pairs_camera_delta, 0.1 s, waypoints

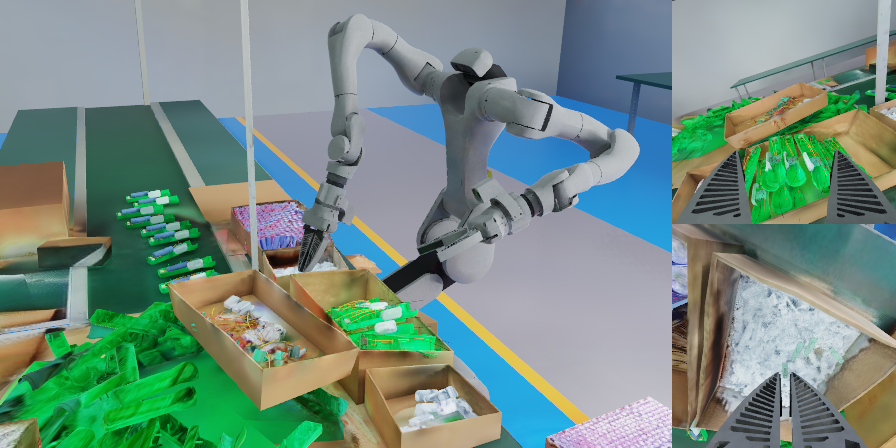R -85 120 1897, -34 94 5, 63 27 -72, 11. L 212 64 1551, -89 43 -16, -21 -6 98, 119. Camera 818, 0 -94 -34

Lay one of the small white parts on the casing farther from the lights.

R: position x=+1 y=+5 z=+3 rotation rx=-0.1 ry=+0.3 rz=-0.2 grip=-1 | L: position x=+0 y=+0 z=+0 rotation rx=+0.0 ry=-0.2 rz=-0.2
